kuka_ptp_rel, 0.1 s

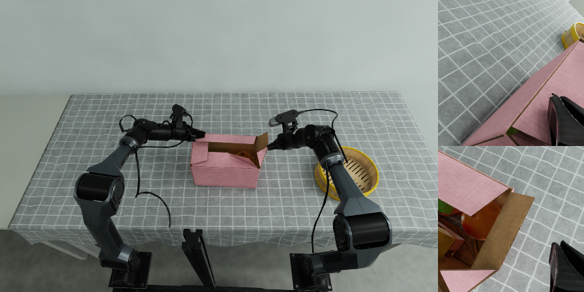R joints 8 87 -73 13 49 -22, 375 -200 203, 52 24 -82, 40 -91 -1, 0. L joints -7 103 -76 -69 54 67, 417 76 187, 30 -80 -53, -70 -56 44, 0. Camera -154 -21 939, 57 3 -82, 2 -100 -2

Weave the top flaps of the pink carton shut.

R: PTP_REL {A1 0.10, A2 0.07, A3 -0.40, A4 -0.03, A5 0.20, A6 -0.11}
L: PTP_REL {A1 -0.09, A2 -0.13, A3 0.52, A4 -0.43, A5 -0.32, A6 0.67}
